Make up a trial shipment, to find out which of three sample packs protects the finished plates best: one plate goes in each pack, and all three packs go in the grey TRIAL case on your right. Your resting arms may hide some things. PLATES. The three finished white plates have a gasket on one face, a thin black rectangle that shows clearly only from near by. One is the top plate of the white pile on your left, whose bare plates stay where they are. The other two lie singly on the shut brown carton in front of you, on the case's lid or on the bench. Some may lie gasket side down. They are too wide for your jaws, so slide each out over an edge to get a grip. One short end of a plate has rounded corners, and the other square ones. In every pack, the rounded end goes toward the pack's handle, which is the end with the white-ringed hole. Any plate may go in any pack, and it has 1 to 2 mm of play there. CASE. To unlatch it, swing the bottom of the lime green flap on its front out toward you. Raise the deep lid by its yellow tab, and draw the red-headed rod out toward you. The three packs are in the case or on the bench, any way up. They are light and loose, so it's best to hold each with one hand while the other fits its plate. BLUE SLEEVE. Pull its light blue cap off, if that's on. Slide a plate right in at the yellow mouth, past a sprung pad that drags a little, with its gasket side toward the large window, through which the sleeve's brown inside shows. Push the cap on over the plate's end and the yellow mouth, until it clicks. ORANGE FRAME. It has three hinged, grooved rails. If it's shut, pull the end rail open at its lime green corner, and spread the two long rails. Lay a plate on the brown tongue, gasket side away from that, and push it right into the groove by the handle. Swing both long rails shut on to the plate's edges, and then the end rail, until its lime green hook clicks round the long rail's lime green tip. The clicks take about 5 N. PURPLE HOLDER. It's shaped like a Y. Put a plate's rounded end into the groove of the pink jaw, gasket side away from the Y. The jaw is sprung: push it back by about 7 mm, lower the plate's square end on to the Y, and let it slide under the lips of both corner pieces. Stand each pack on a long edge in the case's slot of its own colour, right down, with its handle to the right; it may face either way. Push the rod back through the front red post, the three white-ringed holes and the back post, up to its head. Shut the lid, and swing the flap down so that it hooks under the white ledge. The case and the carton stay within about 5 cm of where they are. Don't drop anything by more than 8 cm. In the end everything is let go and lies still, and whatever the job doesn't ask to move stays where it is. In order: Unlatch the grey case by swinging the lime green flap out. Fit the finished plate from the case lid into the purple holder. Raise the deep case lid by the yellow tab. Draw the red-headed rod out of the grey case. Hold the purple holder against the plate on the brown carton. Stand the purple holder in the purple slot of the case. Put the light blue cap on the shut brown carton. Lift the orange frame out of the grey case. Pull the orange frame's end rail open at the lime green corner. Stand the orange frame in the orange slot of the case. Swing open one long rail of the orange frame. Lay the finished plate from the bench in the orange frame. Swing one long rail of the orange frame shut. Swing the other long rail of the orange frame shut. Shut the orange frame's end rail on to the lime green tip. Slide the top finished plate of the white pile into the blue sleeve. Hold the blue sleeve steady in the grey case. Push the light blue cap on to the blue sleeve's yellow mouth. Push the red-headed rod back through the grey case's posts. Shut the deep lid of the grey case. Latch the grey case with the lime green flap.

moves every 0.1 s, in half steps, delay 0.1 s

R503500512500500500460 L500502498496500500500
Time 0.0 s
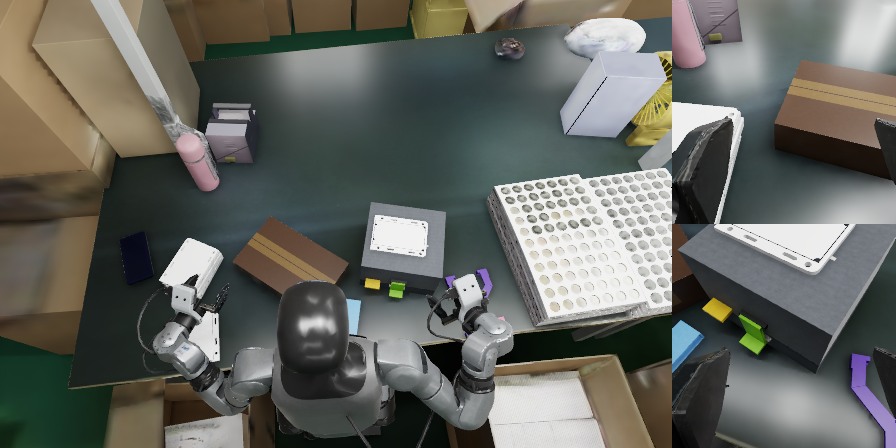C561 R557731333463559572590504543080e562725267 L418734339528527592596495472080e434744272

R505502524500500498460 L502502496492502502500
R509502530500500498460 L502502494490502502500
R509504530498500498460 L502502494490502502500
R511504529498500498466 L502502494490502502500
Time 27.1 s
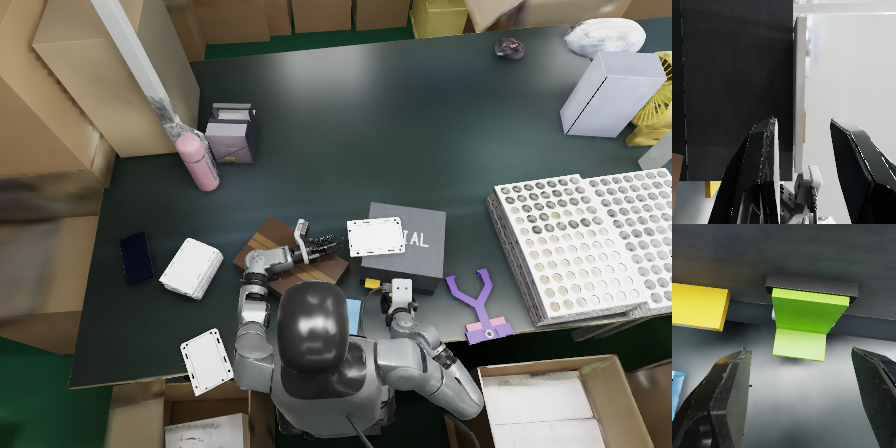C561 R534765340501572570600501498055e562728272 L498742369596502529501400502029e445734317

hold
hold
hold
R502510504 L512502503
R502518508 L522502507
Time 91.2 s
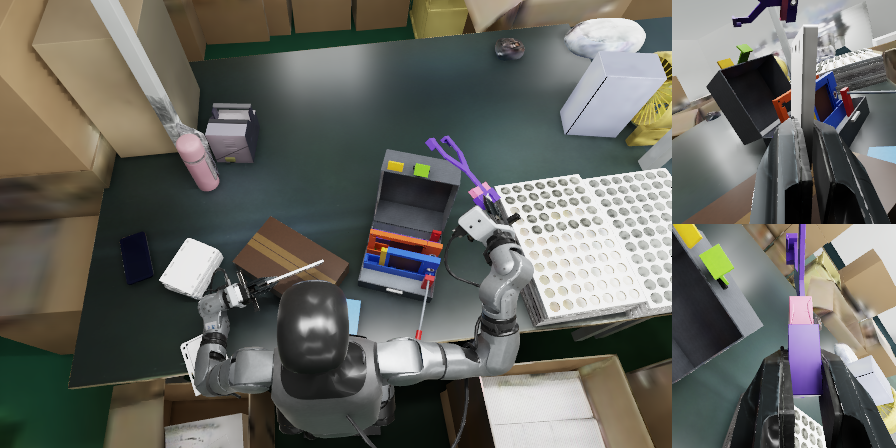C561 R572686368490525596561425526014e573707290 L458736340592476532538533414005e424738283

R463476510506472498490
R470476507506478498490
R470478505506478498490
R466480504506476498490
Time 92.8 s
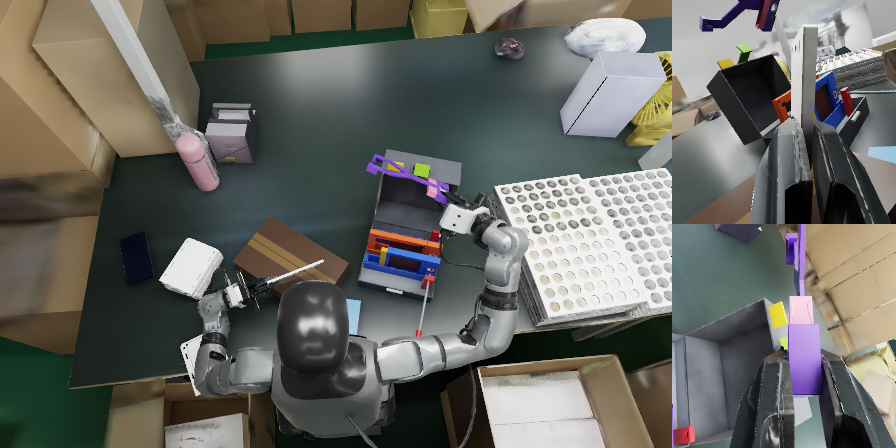C561 R550690372444532576535426557014e572704299 L458736340592476532538533414005e424738283

R470490495504482498490
R466492494504480498490
R464496496502480498490
R470492497502482498490
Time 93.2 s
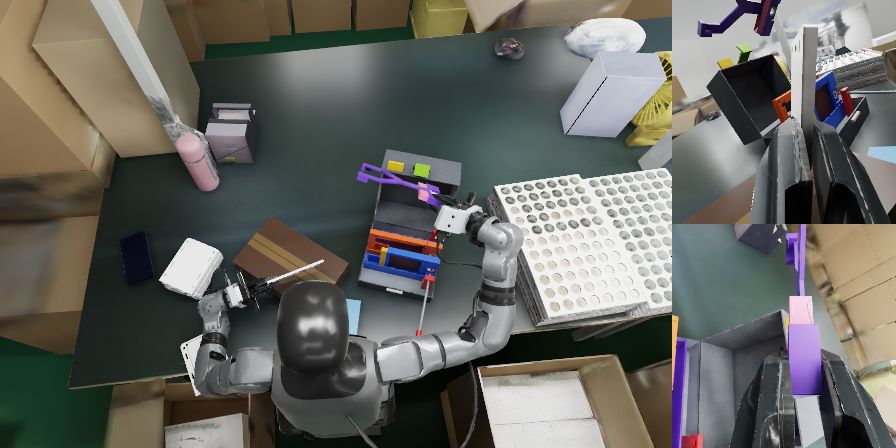C561 R546692372437535570528427562014e571704301 L458736340592476532538533414005e424738283

R470492497502482498490
R470496495502482498490
R466498494502482498490
R466498494500482498490
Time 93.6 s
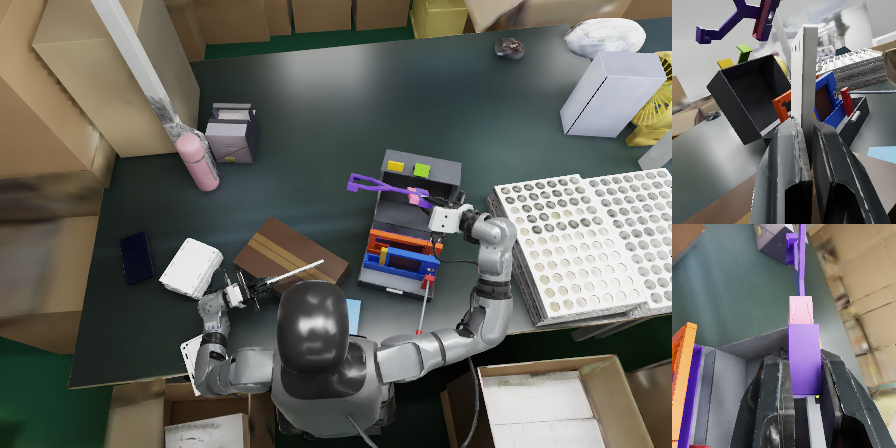C561 R541695371432539562521429567014e570704303 L458736340592476532538533414005e424738283

R466496494500482498490
R466496496500482498490
R466498496500482498490
R468498495500484498490e498488510
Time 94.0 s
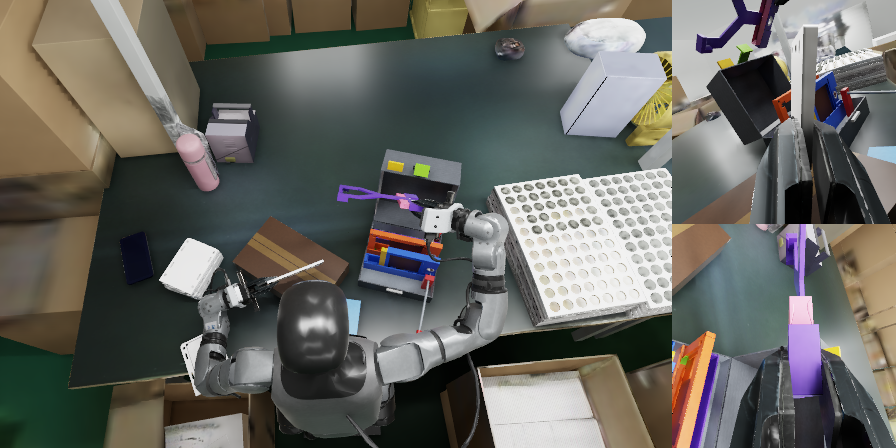C561 R536698370427543553512432572014e570704306 L458736340592476532538533414005e424738283

R468498495500484498490e498486508
R468496495502484500490
R470490497504486502490
R472492497502486500490
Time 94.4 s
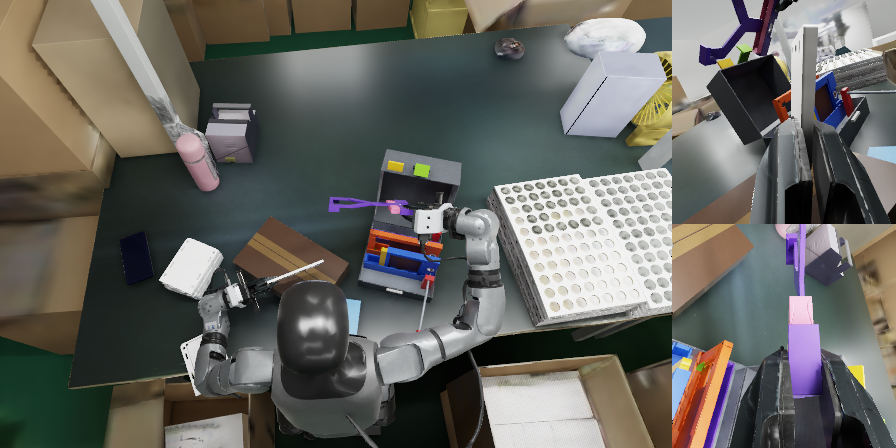C561 R531703370424547545505435576014e569703307 L458736340592476532538533414005e424738283

R470492497502486500490
R468498497500486500490
R470500497500488498490e495490512
R468498497500486498490e495488512
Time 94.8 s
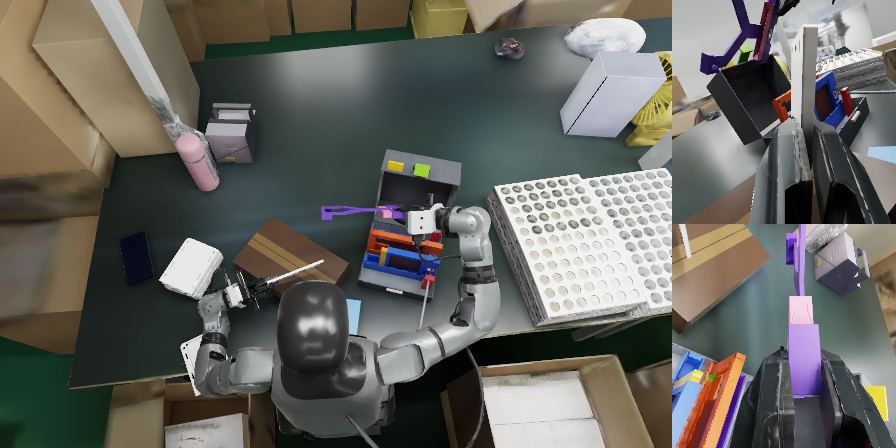C561 R527706369421550537499439579014e568704310 L458736340592476532538533414005e424738283

R466496496500486500490
R474488499504490502490
R476490499502490502490
R474490499502490500490
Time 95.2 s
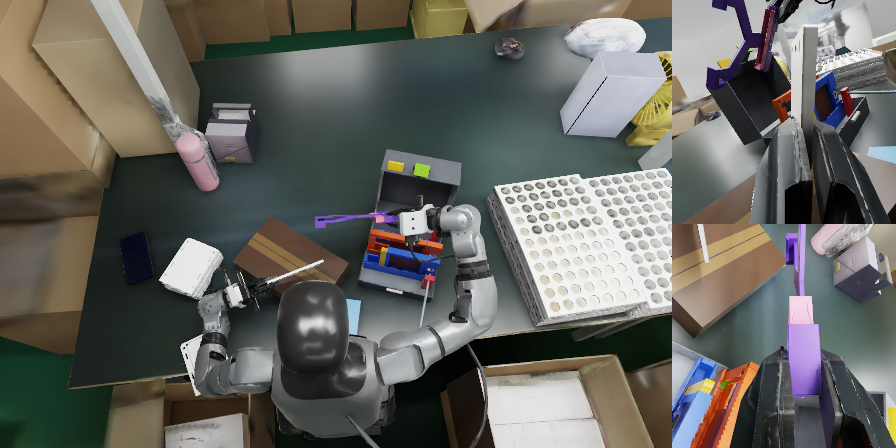C561 R523710368421553530493443582014e567704311 L458736340592476532538533414005e424738283

R468494499500488500490
R470498499500490498490
R468498499500490500490e493490514
R470496499500490500490e493488514
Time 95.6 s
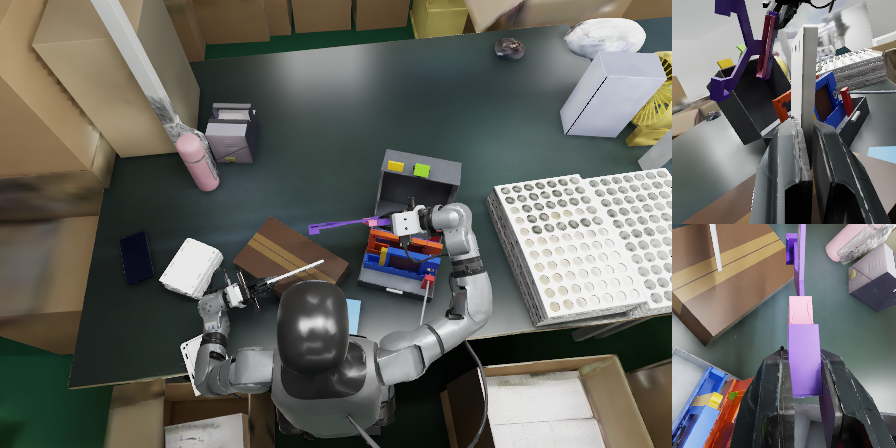C561 R519713367420555523487447584014e565705313 L458736340592476532538533414005e424738283

R470492497500488502490
R470492499500490502490
R468494499500490502490
R468496501500492502490
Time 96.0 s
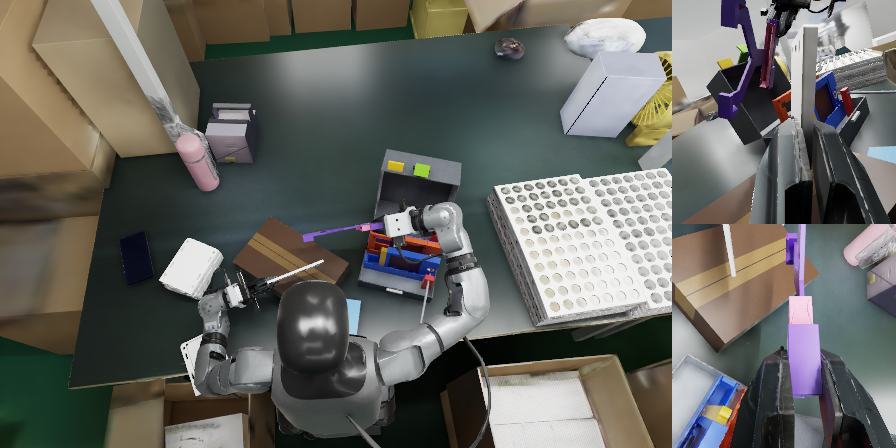C561 R515717366419557515483452586014e564704315 L458736340592476532538533414005e424738283

R468496501500492500490
R470494501502492500490
R472490501502492500490
R474488501502492500490e491486514
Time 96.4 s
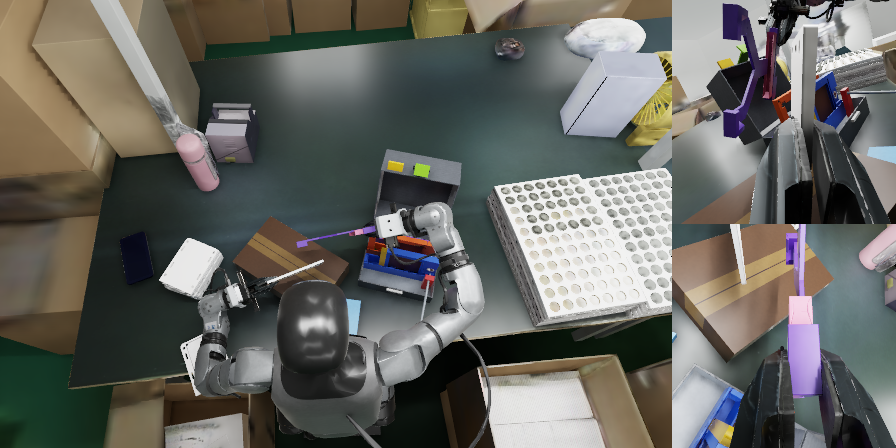C561 R511721365419559509479457588014e562706317 L458736340592476532538533414005e424738283

R476486503504494500490e493484512
R478486503504494504490
R482482503504496504490
R480478505506494506490
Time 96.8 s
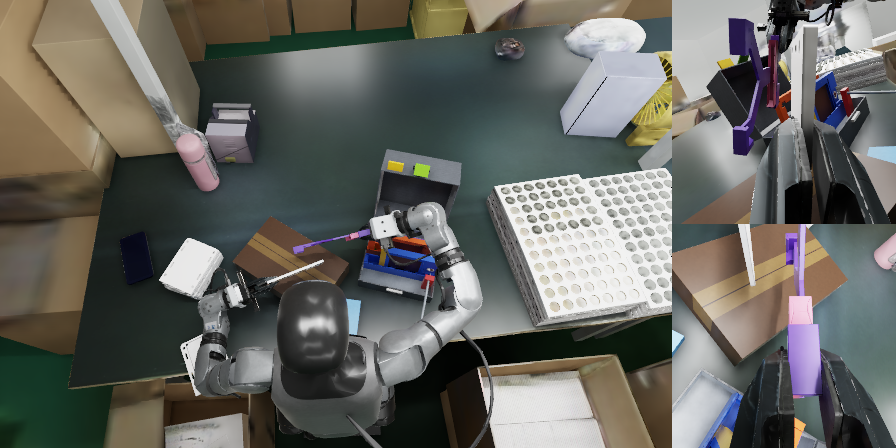C561 R508724364421561505476461589014e561705319 L458736340592476532538533414005e424738283

R480476505506496504490
R480478505506496504490
R482478505506496502490
R482478505506494504490
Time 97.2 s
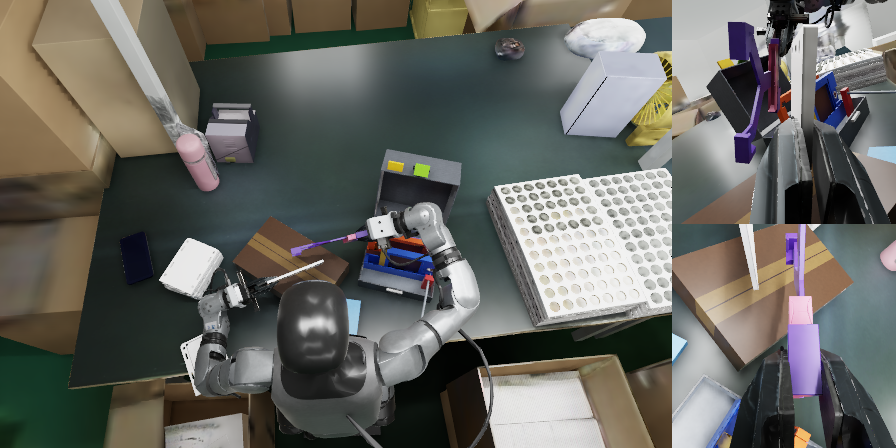C561 R507725364420560502475463590014e560706319 L458736340592476532538533414005e424738283

R482476505508496504490e496482510
R484478505508496502490e496482508
R482476503506496504490
R480476503506494506490
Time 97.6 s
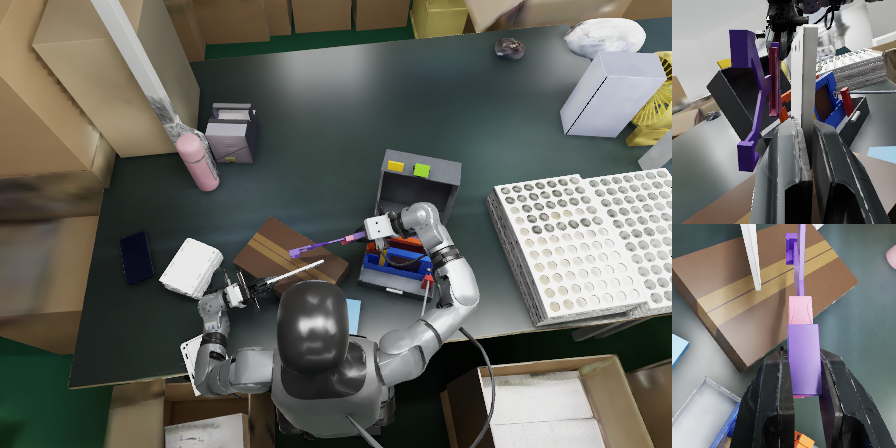C561 R505727364421561501474465590014e560705320 L458736340592476532538533414005e424738283

R482476505506496506490
R482474507506496504490
R482474505508496504490
R482476505506496504490
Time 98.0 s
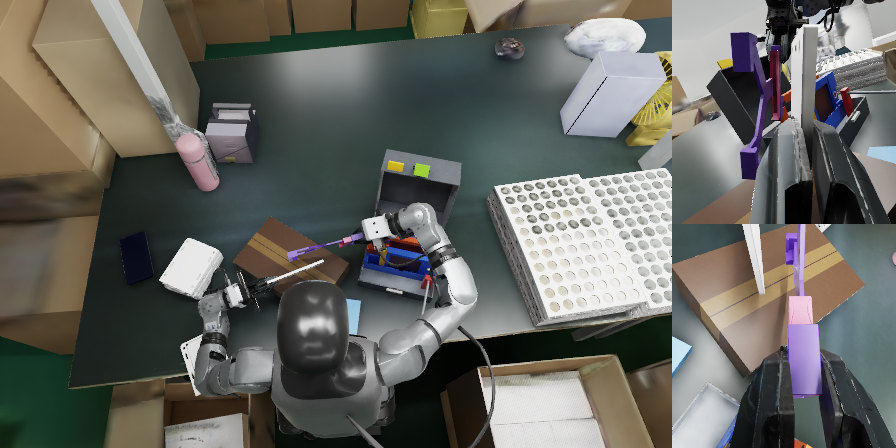C561 R504728363421561498473467590014e559706321 L458736340592476532538533414005e424738283

R482476505506496504490
R484476507508496504490
R488472507510498504490
R490470508510498502490e498482506
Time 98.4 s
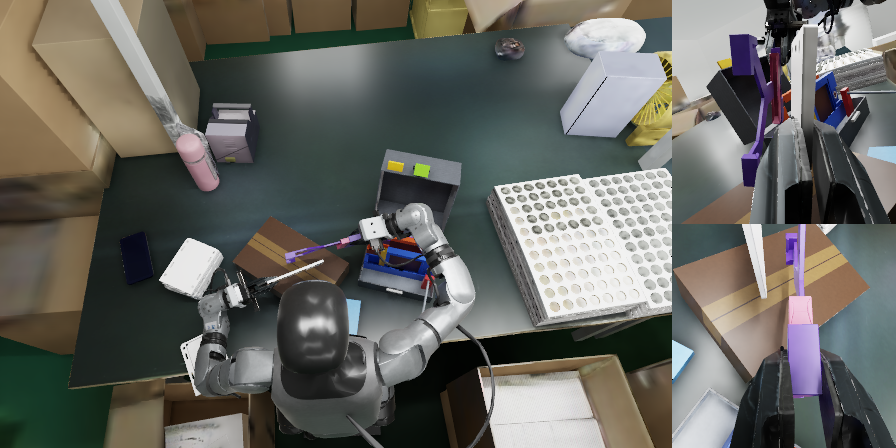C561 R503729363421561497472469591014e558706321 L458736340592476532538533414005e424738283

R490470508510498502490e498482506
R490468508510498504490
R490468508510496506490
R492472508508498504490
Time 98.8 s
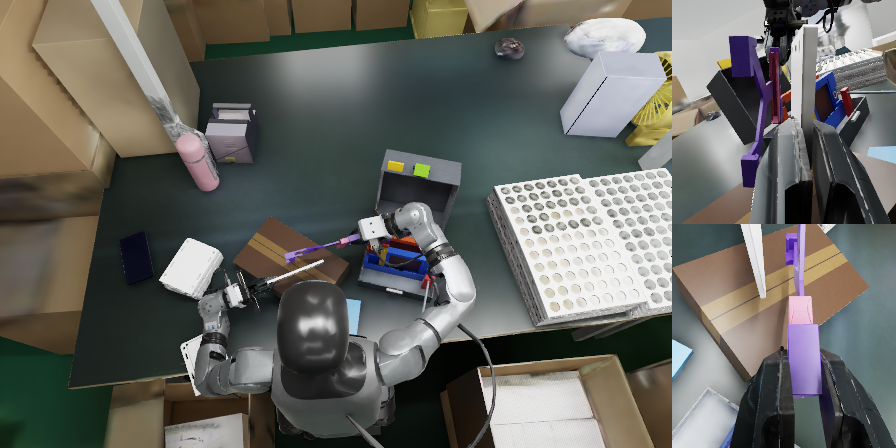C561 R502728363421561497472467590014e558705322 L458736340592476532538533414005e424738283

R496482504506498504490
R498492500
hold
hold
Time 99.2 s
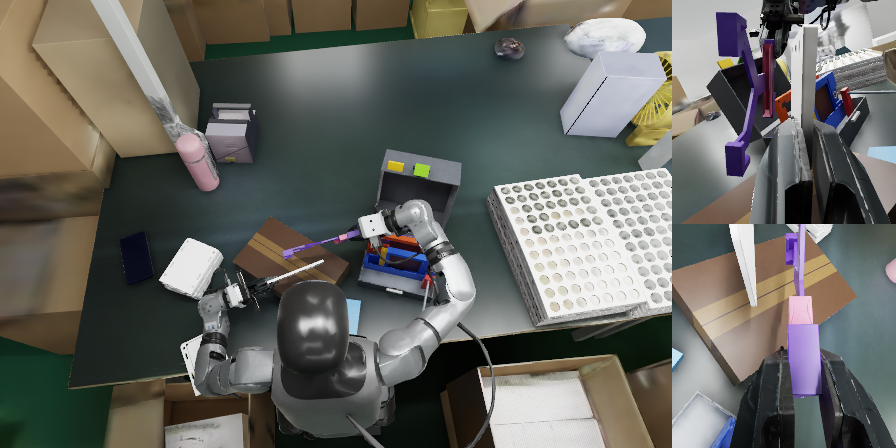C561 R501725364420559498471464589014e558704322 L458736340592476532538533414005e424738283

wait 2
L512492505500498502496
L522484509502498504496
L527486513502498506496
L523494513
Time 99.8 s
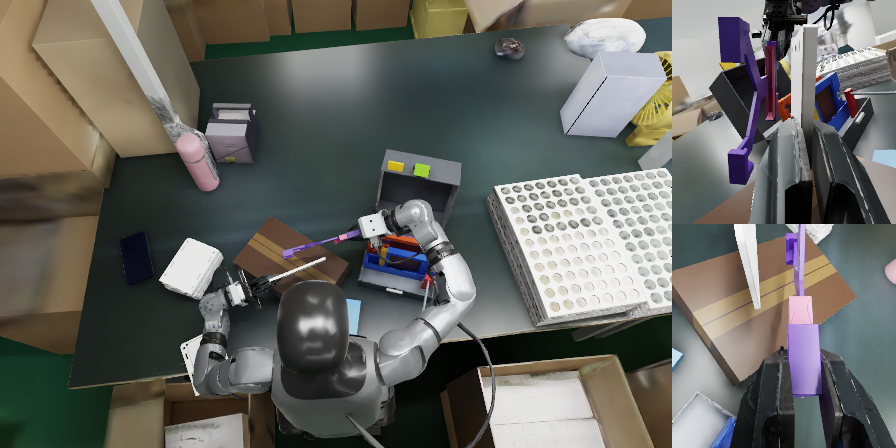C561 R502725364420559498471464589014e558704322 L460735341592477533539534414005e424737283

L519498513502498504496
L516498511
L514498509502498502496
L510496510
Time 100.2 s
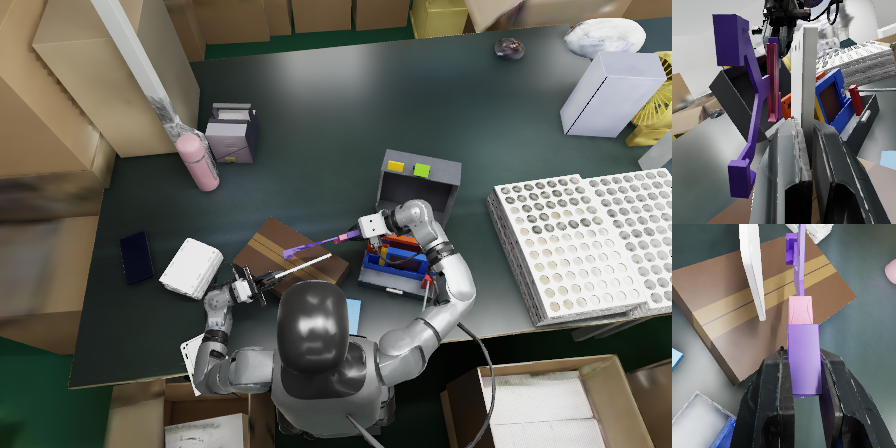C561 R502725364420559498471464589014e558704322 L462734343592479534540535415005e424737284

L507494514502496502496
L507496512
L506498506
L504498502
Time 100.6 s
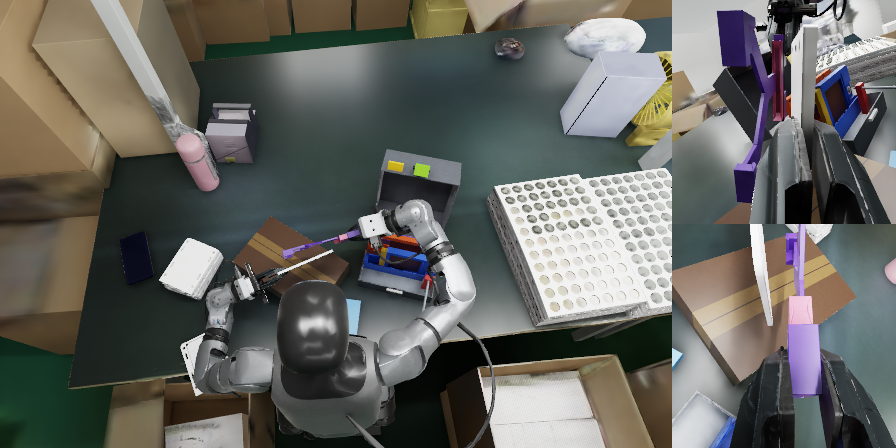C561 R502725364420559498471464589014e558704322 L463734345591480536541536416005e424737285

L502496500
L502496500
L502496502
hold
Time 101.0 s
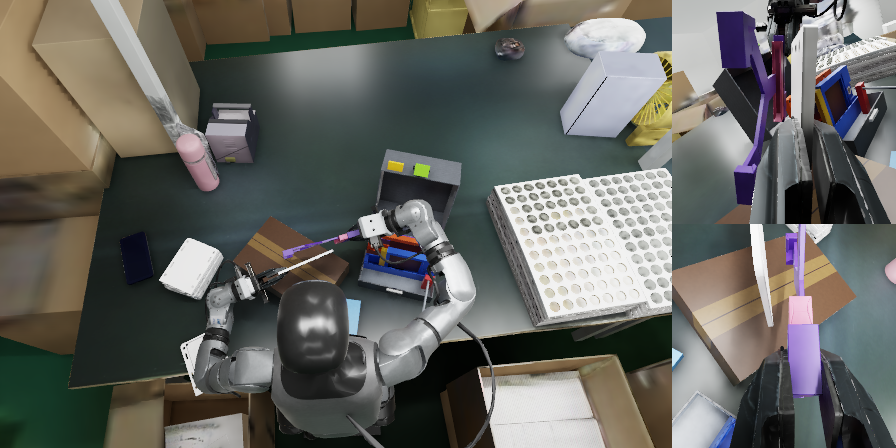C561 R502725364420559498471464589014e558704322 L464734345591480536541536416005e424737285

hold
hold
hold
L502498510
L503494520
